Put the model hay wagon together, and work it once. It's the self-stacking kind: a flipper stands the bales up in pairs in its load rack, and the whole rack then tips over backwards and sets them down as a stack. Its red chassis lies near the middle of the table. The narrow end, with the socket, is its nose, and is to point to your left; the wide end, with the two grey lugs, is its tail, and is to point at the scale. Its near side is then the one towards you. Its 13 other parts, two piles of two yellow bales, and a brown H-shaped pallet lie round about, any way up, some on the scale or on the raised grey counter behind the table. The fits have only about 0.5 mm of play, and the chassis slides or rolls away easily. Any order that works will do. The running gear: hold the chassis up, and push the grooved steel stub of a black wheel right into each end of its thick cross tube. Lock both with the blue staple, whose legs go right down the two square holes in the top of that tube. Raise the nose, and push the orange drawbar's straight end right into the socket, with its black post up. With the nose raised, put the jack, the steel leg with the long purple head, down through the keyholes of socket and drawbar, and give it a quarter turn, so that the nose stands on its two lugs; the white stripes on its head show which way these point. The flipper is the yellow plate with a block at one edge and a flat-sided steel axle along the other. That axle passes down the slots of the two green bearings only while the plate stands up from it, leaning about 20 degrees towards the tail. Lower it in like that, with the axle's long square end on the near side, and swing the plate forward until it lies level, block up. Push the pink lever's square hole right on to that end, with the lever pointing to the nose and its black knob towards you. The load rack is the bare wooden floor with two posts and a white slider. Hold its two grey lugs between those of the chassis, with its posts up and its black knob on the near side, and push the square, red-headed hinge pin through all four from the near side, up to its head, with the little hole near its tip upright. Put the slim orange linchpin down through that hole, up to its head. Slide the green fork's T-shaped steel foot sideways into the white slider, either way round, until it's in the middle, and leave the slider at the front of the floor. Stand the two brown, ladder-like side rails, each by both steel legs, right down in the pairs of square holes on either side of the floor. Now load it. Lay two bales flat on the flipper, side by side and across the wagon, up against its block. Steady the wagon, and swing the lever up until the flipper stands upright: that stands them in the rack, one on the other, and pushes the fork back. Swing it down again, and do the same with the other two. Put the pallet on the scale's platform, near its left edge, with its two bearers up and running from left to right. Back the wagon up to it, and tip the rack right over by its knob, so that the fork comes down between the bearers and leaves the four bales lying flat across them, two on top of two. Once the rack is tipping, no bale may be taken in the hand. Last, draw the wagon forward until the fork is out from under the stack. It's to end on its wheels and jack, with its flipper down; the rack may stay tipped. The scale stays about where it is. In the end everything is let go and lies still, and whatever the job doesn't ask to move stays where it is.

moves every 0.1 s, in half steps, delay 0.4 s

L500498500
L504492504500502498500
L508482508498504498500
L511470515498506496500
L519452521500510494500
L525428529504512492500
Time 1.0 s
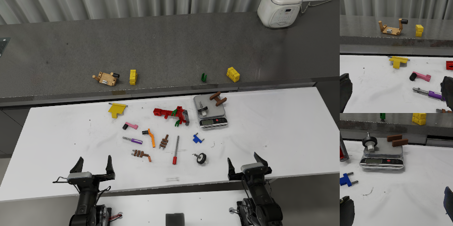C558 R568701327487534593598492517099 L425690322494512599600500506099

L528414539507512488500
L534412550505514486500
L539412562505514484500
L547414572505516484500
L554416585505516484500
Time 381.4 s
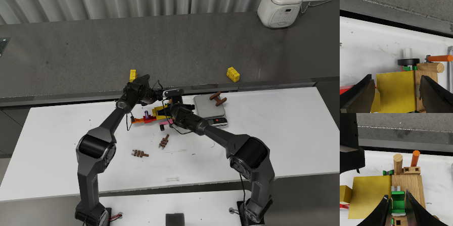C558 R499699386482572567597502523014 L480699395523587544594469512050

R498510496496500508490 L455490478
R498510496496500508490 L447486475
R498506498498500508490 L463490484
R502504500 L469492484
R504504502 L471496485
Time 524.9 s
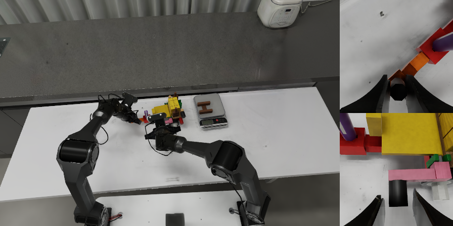C558 R487720368493580560596490524030 L450717381520593532585500447016

hold
R500484492
R501468484
R501452478
R497438472
R515428481498500502500 L504494502500500502490
R533424490496502504500 L510490504498500506490
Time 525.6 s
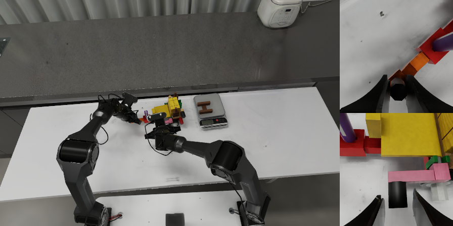C558 R487720368494580560597489523030 L450717381520593532585500447016

R528446495 L508490504
R544456508496504504500 L514492507
R557460515494504504500 L520494509502502500490
R571454519494504504500 L527494511
R577458522492504504500 L531494512
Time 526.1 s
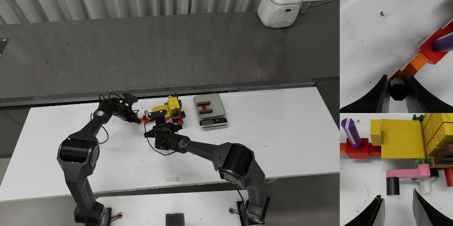C558 R488707364494580560597490523030 L451717382518593531585501447016

R579466520492504504500 L531494512502504500490
R577474520492502506500 L531494512
R579482518492502506500 L529494511
R577486518492502508500 L529494511500504500490
R575490520492500510500 L529494511
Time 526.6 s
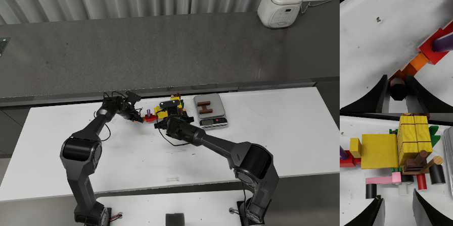C558 R503696369495582557598494518030 L454717383518593531584502446016

R543496514494498508500 L522494507
R541506518496498510507 L522494507502502500490
R545514522496498510507 L524494507
R555518527495498512500 L528494509502504500490
R529514519498498510500 L522494507
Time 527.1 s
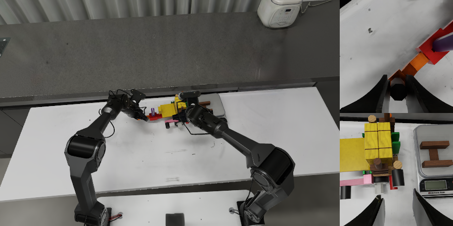C558 R521691372496585552599496514030 L459717386518594530583502444016

R513522521500498510500 L526492509
R503528520502498510500 L528492509502504500490
R499528520502498510500 L528492509
R491522516502498510500 L530494509502504500490
R485514513502498508500 L529492511502504500490
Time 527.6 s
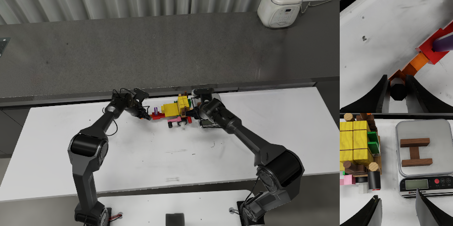C558 R531693374495587548599499512036 L462717387519594530582502443016

R483514511502498508500 L528492509
R484514509502498508500 L524492509502504500490
R484514509502498508500 L522492509
R484514509502498508500 L522492509502504500490
R488510509500498506500 L520492507
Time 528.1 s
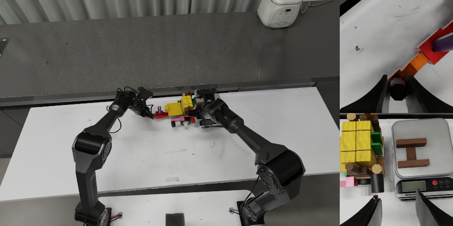C558 R533695376494587548599500512036 L467717389520593530580502440016

R492506506 L514492505
R496502504 L508492502
R498496502 L506492500
R498496502 L506492500
L504496500502500496490
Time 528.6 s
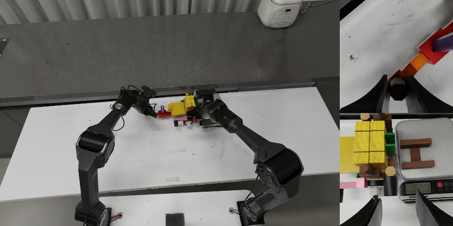C558 R532697376492587548599502513036 L470717390521593529579502439016

L502500502504500494490
L502500502504500494490
hold
hold
hold
hold
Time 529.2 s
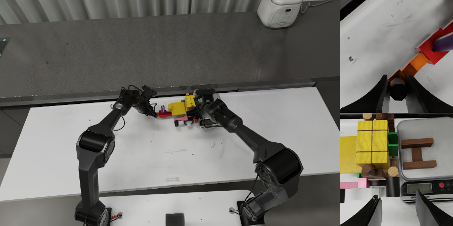C558 R531697377491587548599503513036 L470717391521593529579502438016

hold
hold
hold
hold
R500510502 L504498498498498500490
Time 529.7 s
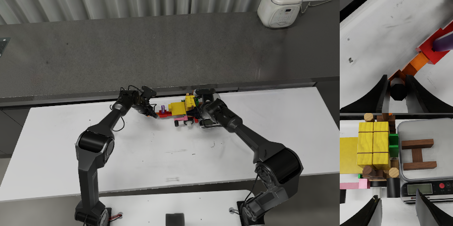C558 R531697377491587548599503513036 L470717391522593530578501438016

R500520506502502500500 L506498496
R500528510 L506498494498496502490
R500532510 L508498494
R502528508 L508498494
R504524506 L504498496
R504522506
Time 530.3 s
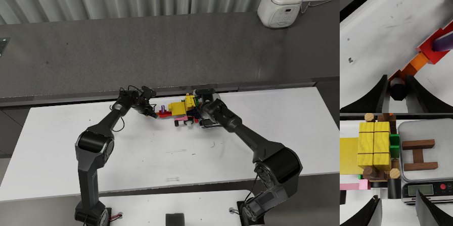C558 R531698377491587549599503513037 L470717390523593530579501438016

R506520506
R506520506
R504520506
R504518504
R506512502
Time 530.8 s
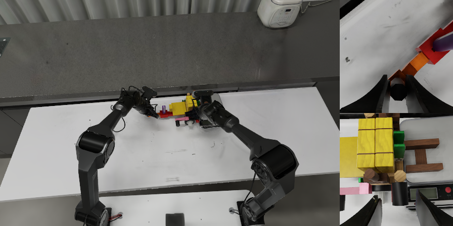C558 R530703379491587549599503513037 L471717390522593530580501440016

R506508500
R506506498
R506506498
R506506498
R504502498
